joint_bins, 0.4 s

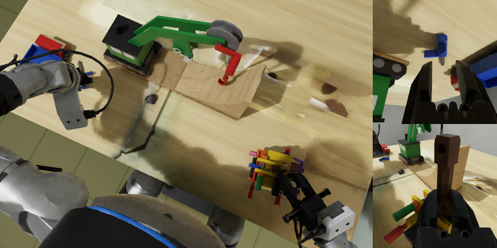R joints 13 -68 34 1 61 -46 43, 215 -165 145, 58 81 -5, 81 -58 1, 15. L joints -55 98 -88 -7 38 -15 -39, 224 340 50, 28 24 -93, -64 77 0, 28. Camera 107 -5 712, 19 9 -98, 43 -90 0

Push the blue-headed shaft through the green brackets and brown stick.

106 118 135 78 107 165 100 0 128 128 128 128 128 128 128 87
